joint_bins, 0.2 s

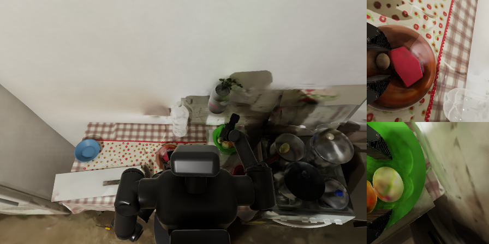R joints -19 -18 18 -77 -71 39 -68, 481 -306 35, 29 -37 -88, -54 -82 16, 84. L joints 19 15 -32 -114 40 29 62, 302 121 52, 59 20 -78, 26 -96 -6, 43. Camera -155 39 1399, 49 -1 -87, -2 -100 -1

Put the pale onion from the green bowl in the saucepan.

126 128 129 133 130 127 132 205 126 128 128 133 128 126 125 102
